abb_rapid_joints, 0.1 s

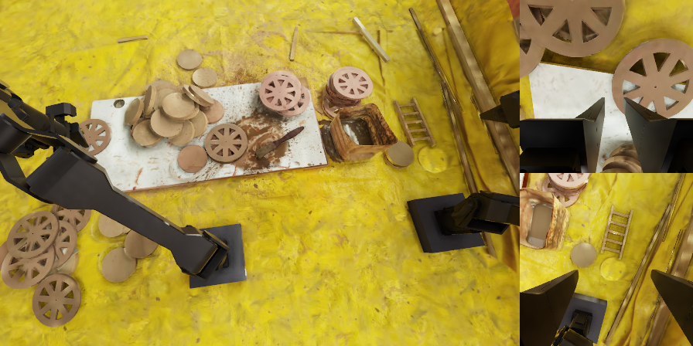R joints -18 66 70 -79 -9 -32, 212 -351 210, 28 8 -96, 25 -97 0, 86. L joints 46 136 121 -74 0 -53, 325 644 56, 1 0 -100, 99 15 1, 22. Camera 14 189 609, 30 -3 -95, -13 -99 -1
T_ROB_R: MoveAbsJ [-18.4,66.4,70.0,-79.0,-9.4,-31.7], vmax, fine, tool0;
T_ROB_R: g_MoveTo 86.0;
T_ROB_L: MoveAbsJ [46.1,136.4,120.7,-73.5,0.4,-52.8], vmax, fine, tool0;
T_ROB_L: g_MoveTo 21.8;

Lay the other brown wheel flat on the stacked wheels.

T_ROB_R: g_MoveTo 85.8;
T_ROB_L: MoveAbsJ [46.8,139.7,124.9,-74.4,0.4,-52.2], vmax, fine, tool0;
T_ROB_L: g_MoveTo 23.0;
